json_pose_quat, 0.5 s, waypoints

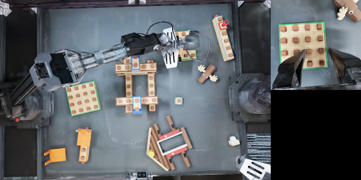R -218 -344 189, -1 0 -100, -51 -86 1, 57. L 198 -164 37, 2 -56 -83, -100 -5 1, 56. Camera -8 15 856, 7 1 -100, -3 -100 -1
{"right": {"position": [-0.218, -0.344, 0.189], "rotation": [0.002, 0.965, -0.262, -0.003], "gripper": 0.057}, "left": {"position": [0.198, -0.164, 0.037], "rotation": [0.205, 0.692, -0.659, 0.210], "gripper": 0.056}}

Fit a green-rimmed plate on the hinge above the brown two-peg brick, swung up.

{"right": {"rotation": [0.002, 0.966, -0.260, -0.004], "gripper": 0.058}, "left": {"position": [0.201, -0.163, 0.030], "rotation": [0.200, 0.692, -0.660, 0.212], "gripper": 0.057}}
